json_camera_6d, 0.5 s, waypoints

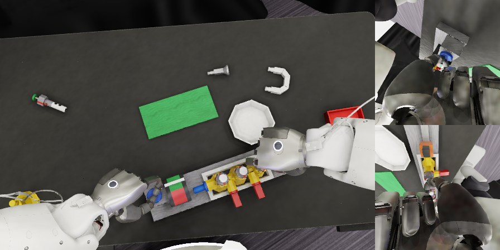R 177 91 832, 0 25 97, 90 42 -11, 0, tips -42 -95 190, -41 -99 190, -28 -76 99, -8 -78 92, 10 -84 81. L -73 171 863, 50 30 81, 20 -95 23, 0, tips -36 96 191, -36 101 191, -19 77 101, 2 79 94, 19 86 84. Camera 956, 0 -25 -97
{"right": {"position": [0.177, 0.091, 0.832], "rotation": [0.431, -0.874, 0.223, 0.902, 0.417, -0.108], "gripper": 0.000, "thumb": [-0.042, -0.095, 0.190], "index": [-0.041, -0.099, 0.190], "middle": [-0.028, -0.076, 0.099], "ring": [-0.008, -0.078, 0.092], "little": [0.010, -0.084, 0.081]}, "left": {"position": [-0.073, 0.171, 0.863], "rotation": [-0.844, -0.046, 0.534, 0.196, -0.954, 0.229], "gripper": 0.000, "thumb": [-0.036, 0.096, 0.191], "index": [-0.036, 0.101, 0.191], "middle": [-0.019, 0.077, 0.101], "ring": [0.002, 0.079, 0.094], "little": [0.019, 0.086, 0.084]}}

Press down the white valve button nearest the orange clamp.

{"right": {"position": [0.176, 0.092, 0.837], "rotation": [0.432, -0.874, 0.222, 0.902, 0.418, -0.108], "gripper": 0.000, "thumb": [-0.042, -0.095, 0.190], "index": [-0.041, -0.099, 0.190], "middle": [-0.028, -0.076, 0.099], "ring": [-0.008, -0.078, 0.092], "little": [0.010, -0.084, 0.081]}, "left": {"position": [-0.073, 0.171, 0.863], "rotation": [-0.844, -0.045, 0.534, 0.196, -0.954, 0.229], "gripper": 0.000, "thumb": [-0.036, 0.096, 0.191], "index": [-0.036, 0.101, 0.191], "middle": [-0.019, 0.077, 0.101], "ring": [0.002, 0.079, 0.094], "little": [0.019, 0.086, 0.084]}}
